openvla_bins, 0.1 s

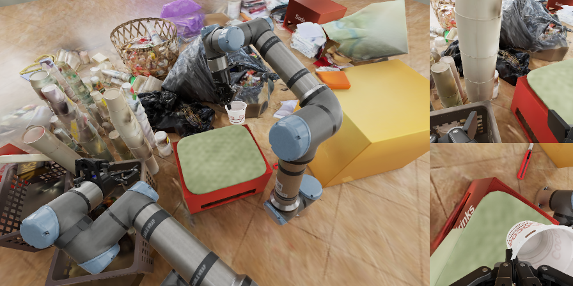R 61 -162 885, 25 83 50, 68 22 -70, 3. L -311 83 696, 17 -32 93, 99 4 -16, 88. Camera 1016, -1 -59 -81

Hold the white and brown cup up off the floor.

110 138 122 127 136 141 0 134 126 130 134 133 134 255
